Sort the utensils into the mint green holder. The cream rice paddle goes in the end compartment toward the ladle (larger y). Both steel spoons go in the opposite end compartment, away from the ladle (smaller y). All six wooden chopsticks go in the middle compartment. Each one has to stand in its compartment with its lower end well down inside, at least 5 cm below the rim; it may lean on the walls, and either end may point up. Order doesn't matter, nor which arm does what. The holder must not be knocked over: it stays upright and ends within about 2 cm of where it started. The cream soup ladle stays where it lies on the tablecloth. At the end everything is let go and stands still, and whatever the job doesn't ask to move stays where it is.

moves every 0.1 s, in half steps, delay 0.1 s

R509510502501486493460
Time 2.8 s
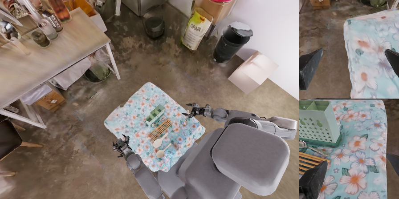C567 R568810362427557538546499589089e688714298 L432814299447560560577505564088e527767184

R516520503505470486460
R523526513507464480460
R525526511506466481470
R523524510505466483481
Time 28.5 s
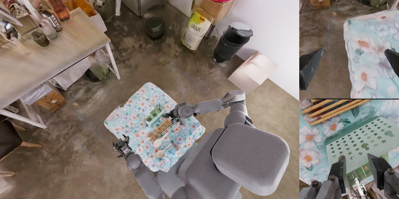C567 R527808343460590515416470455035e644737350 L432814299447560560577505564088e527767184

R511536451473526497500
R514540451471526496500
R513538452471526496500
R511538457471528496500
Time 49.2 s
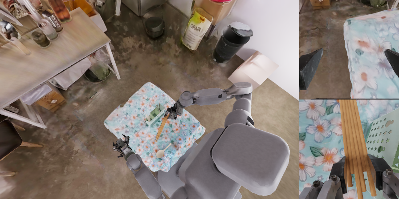C567 R530808341459590486411464527033e648722359 L432814299447560560577505564088e527767184

R471432515529474507490
R470430513529474507490
R470428513529474507490
R467428513529474507490
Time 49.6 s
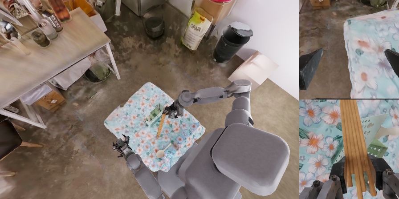C567 R525796344458591497409458502033e644720362 L432814299447560560577505564088e527767184

R467428513529474507490e481500510
R467428513530474508490
R467426513530474508490
R470428513529474507490
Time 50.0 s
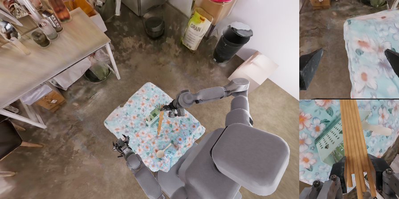C567 R520783348454588508413457476033e641719364 L432814299447560560577505564088e527767184

R470432513529474507490
R470434513529474507490
R471436512529474507490
R472438513530474508490
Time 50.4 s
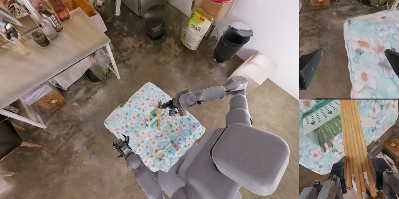C567 R515770351449584517421461452033e637717366 L432814299447560560577505564088e527767184

R475442513530474508490
R477446511529476507490e497472513
R479452511530476505490e498472511
R481454510530474505490
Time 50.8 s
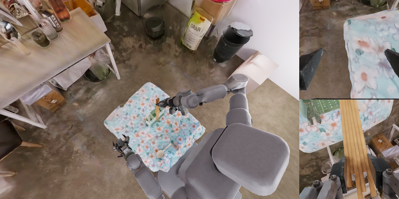C567 R511759353441577524433471431033e636713368 L432814299447560560577505564088e527767184

R483464507530474505490
R486470509530476505490
R492482503527476505490
R492486503527476505490
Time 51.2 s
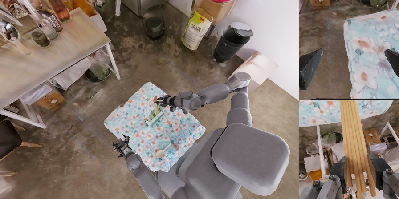C567 R507752356433569529449486415033e638710369 L432814299447560560577505564088e527767184

R500498500516486500490
R503504497
hold
hold
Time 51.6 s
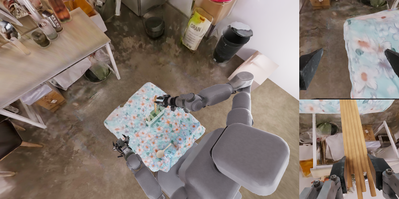C567 R507751356430565530456493411033e641708368 L432814299447560560577505564088e527767184

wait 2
R500530500500500500508
R498560499
R504562495
R505564497
R500568500
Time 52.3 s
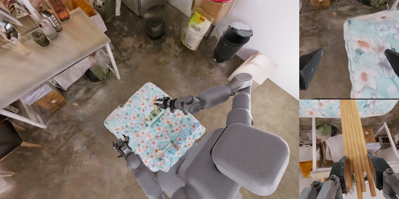C567 R506760356430564530456494410034e642710367 L432814299447560560577505564088e527767184

R504564498
R505564497
R501564498
R504564498
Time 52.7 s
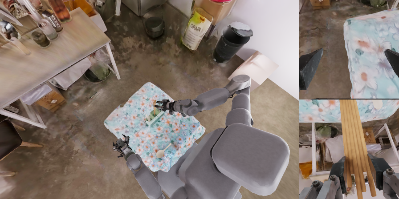C567 R506771355429564530456494410034e642714366 L432814299447560560577505564088e527767184

R503552500e505524488
R502542501e505522488
R502536501
R500528503499500502500
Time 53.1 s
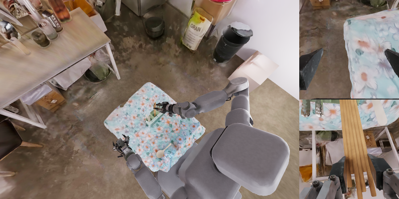C567 R507781355430565530456494410034e642718364 L432814299447560560577505564088e527767184

R500524500
R503520503
R502518501
R500512503
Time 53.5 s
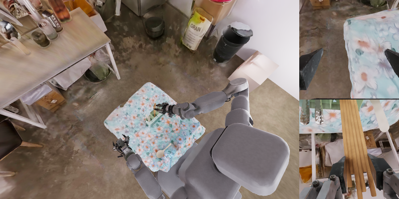C567 R507785355429565529456493410034e642719363 L432814299447560560577505564088e527767184

R500514500
R499514502
R500512500
R502506501500500500517
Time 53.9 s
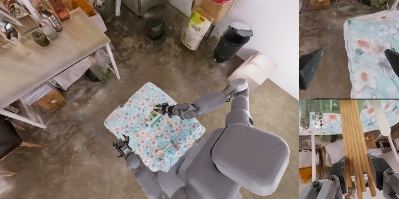C567 R507787355429565529456493410034e642720363 L432814299447560560577505564088e527767184

R502502501500500500517
R502502501500502500513
R502502504
hold
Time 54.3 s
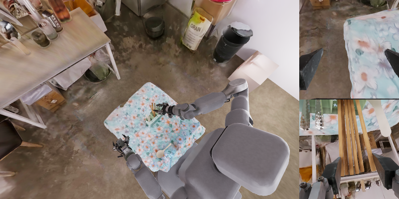C567 R507787355429565529456493410049e642720363 L432814299447560560577505564088e527767184

hold
R519478493
R537456485
R544442477
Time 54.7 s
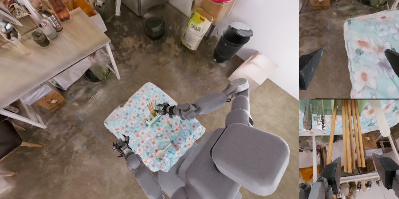C567 R509785354430565529456493411050e644718363 L432814299447560560577505564088e527767184

R543440479
R545442479
R544440480
R526464488
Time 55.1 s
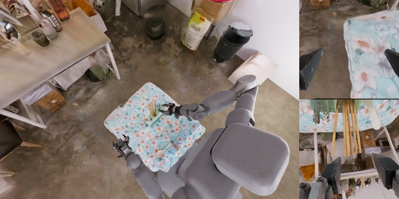C567 R518774349430565529456493411050e651708363 L432814299447560560577505564088e527767184

R508484497
hold
hold
hold
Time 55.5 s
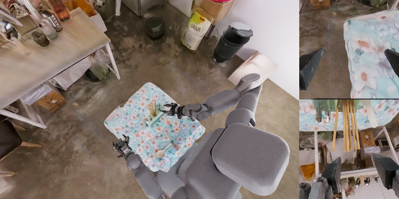C567 R521771348430565529456493410050e653704363 L432814299447560560577505564088e527767184

hold
hold
hold
hold
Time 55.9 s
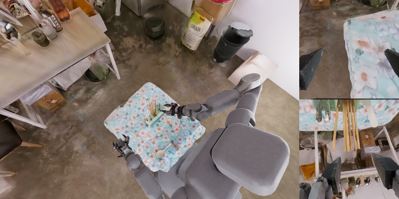C567 R521771348430565529456493411050e653704363 L432814299447560560577505564088e527767184

hold
hold
hold
hold
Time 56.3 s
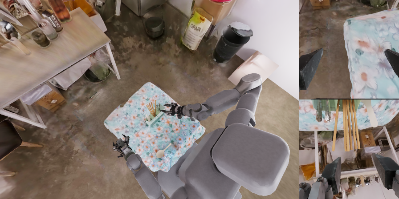C567 R521771348430565530456493411050e653704363 L432814299447560560577505564088e527767184

hold
hold
hold
hold
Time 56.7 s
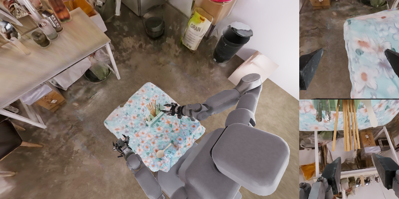C567 R521771348430565530456493411050e653704363 L432814299447560560577505564088e527767184

done
